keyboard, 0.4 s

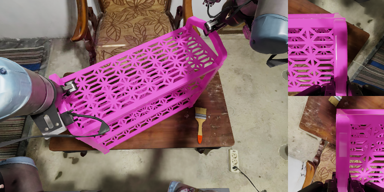R 228 447 455, -20 91 37, -88 0 -47, 19. L -240 447 200, -20 91 37, -88 0 -47, 19. Camera 943, 0 91 42, 100 0 0

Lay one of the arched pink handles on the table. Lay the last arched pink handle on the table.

R> r19 w1 x19 L> r19 x19
